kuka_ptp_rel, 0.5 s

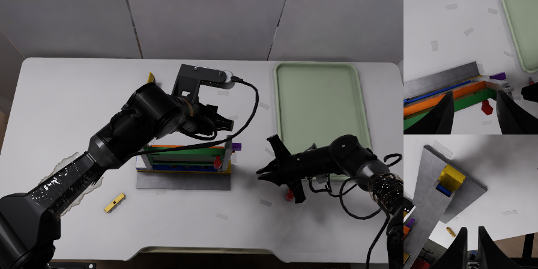R joints 5 94 -43 52 50 22, 257 -152 118, 4 61 -79, -82 -43 -38, 8. L joints -45 101 -98 3 64 -31, 325 1 284, 35 -30 -89, -29 -94 20, 37. Camera 32 2 929, 37 0 -93, 2 -100 1

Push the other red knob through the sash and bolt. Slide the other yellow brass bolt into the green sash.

R: PTP_REL {A1 0.24, A2 -1.56, A3 1.85, A4 -6.15, A5 -2.39, A6 -7.79}
R: GRIP(15.7)
L: PTP_REL {A1 10.55, A2 -0.45, A3 2.30, A4 -4.54, A5 0.58, A6 -1.65}
L: GRIP(52.6)
